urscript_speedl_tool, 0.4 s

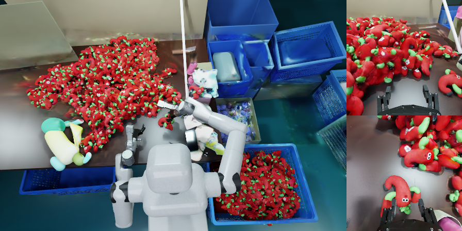R -61 1240 637, -47 85 24, 29 -10 95, 48. L -270 1212 553, 8 30 95, 100 -2 -7, 70. Camera 1332, -2 89 46, 100 2 0

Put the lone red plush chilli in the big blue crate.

speedl(in_tool([0.015, -0.021, 0.060, 0.34, -0.02, -0.61]), a=5) # right
rq_move(73) # right
speedl(in_tool([0.000, 0.000, 0.000, 0.00, 0.00, 0.00]), a=5) # left
rq_move(0) # left
